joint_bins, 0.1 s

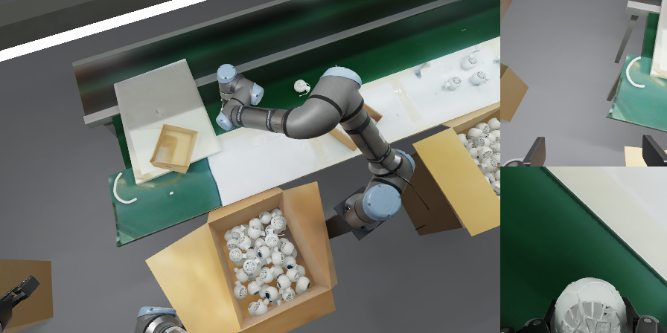R joints -67 -140 -79 -52 90 -187, 721 -311 51, -1 -1 -100, -50 86 0, 60. L joints -44 -53 -110 -86 70 41, 372 537 544, 49 0 -87, 2 -100 1, 87. Camera 81 22 1379, 26 -18 -95, -57 -82 0

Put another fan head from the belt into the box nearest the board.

128 128 128 128 128 128 58 128 128 128 128 128 128 254
